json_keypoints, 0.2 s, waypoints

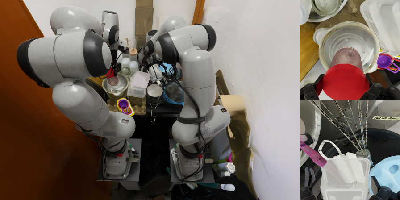R 631 0 132, 23 -1 -97, 40 -91 10, 90. L 419 270 283, -16 16 -97, -64 -77 -3, 77. Camera -309 -5 959, 60 3 -80, 2 -100 -2
{"right": {"points": [604.2, 1.3, 249.3, 609.2, 50.3, 126.9, 653.2, -49.5, 137.8]}, "left": {"points": [437.7, 250.2, 400.2, 388.1, 232.3, 281.9, 450.0, 307.5, 284.7]}}

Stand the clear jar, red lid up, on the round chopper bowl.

{"right": {"points": [604.1, 1.8, 249.2, 609.9, 48.8, 127.0, 652.2, -47.0, 137.5]}, "left": {"points": [438.0, 250.3, 400.2, 399.5, 245.9, 282.4, 439.2, 294.2, 284.2]}}
